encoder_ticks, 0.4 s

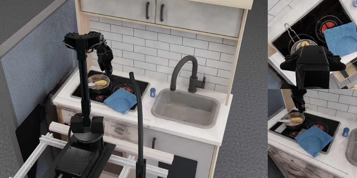R joints 18 14 15 -8 52 59, 336 90 89, 13 -8 -99, -60 -80 -1, 32. Camera -728 -428 930, 73 28 -62, 35 -94 0
2257,2211,2224,1957,2645,2724,32

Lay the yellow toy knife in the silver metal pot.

2233,2200,2212,1971,2668,2695,33
